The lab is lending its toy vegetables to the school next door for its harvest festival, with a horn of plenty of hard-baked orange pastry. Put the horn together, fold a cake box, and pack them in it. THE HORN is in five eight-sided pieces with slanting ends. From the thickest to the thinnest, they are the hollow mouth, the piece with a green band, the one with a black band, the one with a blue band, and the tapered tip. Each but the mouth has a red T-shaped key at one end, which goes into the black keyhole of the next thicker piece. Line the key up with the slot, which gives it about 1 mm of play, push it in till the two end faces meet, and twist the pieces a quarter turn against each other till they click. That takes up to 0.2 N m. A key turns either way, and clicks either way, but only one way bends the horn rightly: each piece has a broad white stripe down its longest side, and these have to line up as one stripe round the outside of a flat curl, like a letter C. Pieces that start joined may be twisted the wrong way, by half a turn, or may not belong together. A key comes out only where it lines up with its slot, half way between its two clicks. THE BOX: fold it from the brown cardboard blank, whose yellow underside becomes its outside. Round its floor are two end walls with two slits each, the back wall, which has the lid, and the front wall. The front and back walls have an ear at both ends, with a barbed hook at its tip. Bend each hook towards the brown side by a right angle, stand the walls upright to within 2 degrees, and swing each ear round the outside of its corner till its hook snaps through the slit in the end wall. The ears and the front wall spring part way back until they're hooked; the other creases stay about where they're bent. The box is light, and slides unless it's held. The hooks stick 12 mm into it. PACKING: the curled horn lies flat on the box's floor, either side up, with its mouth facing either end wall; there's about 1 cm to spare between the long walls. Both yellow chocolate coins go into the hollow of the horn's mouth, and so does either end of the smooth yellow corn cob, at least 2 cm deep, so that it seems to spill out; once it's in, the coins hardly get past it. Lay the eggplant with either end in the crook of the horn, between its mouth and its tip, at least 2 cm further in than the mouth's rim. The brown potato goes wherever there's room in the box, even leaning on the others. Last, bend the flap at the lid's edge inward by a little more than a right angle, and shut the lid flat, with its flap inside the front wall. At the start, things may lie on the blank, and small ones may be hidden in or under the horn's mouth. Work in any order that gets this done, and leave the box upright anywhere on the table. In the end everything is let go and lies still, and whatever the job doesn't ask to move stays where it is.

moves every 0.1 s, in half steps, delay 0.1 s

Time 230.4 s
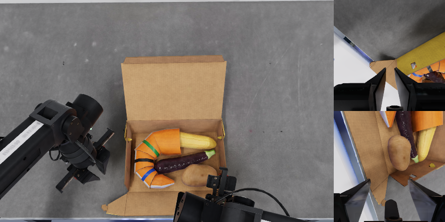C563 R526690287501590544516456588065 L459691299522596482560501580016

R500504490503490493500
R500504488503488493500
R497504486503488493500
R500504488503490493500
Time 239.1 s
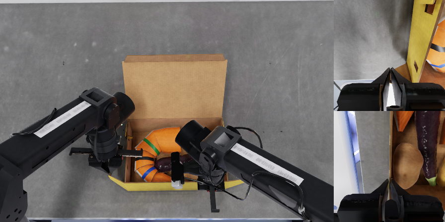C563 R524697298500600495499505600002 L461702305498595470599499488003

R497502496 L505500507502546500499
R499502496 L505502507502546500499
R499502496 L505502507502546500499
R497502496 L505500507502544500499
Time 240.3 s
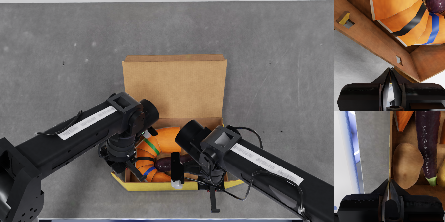C563 R524697298500600495499505600002 L464702307480596478567497425003

R499502496 L501500506
R497502496 L501500506
R497502496 L501500506
R499502496 L499500506
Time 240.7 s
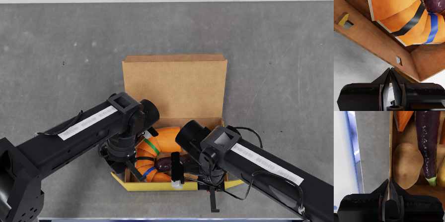C563 R524697298499600495499505600002 L464702307480596479566497425003

R499502496 L499500504
R499502496
R499502496 L498500502500500500514
R499502496 L498500502500500500510
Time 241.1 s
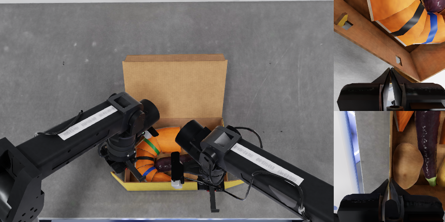C563 R524697298499600495499505600002 L464702307480596479565497424005

R499502496 L498500500500498500506
L503498495
R499502496 L503498495
L503498495
L501498496
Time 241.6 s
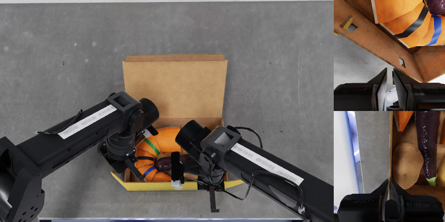C563 R524697298499600495499505600002 L463702308479596480565498424012

R499502496 L501500496
L500470498500498500500
L499442496502494500500
R499502496 L495438495504486499540
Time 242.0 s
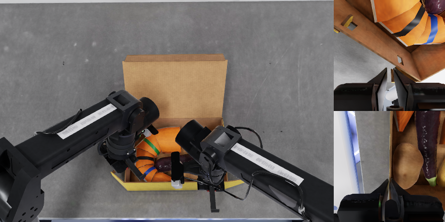C563 R524697298499600494499506600002 L464697308481596480566498425012

R499502496 L488450490506478499540
R499502496 L484468491508470498528
L482476493510464498509
L484484491512460498500
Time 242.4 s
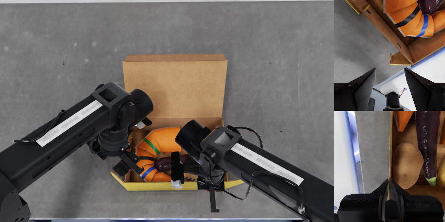C563 R524697298499600494499506600002 L462690307485597482576500435052

R499502496 L486486493512458498500
L493490495513458495500
R499502496 L497496496513458495500
R499502496 L507502496513458495500
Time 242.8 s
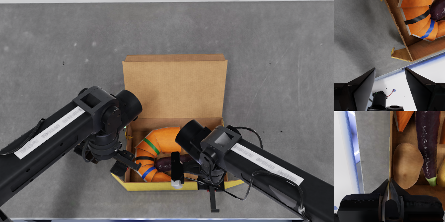C563 R524697298499600494499506600002 L460687304492599486591502458052

L514506499516458497500
L520510500514462497500
R499502496 L518508500514466497500
L515508501512472498500
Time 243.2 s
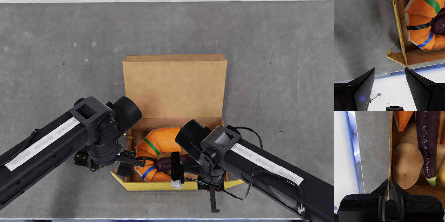C563 R524697298499600494499506600002 L464689302497600492598502481052

L513506502510474498500
L513508504510474498500
L513508504512474498500
L509506504510480498500
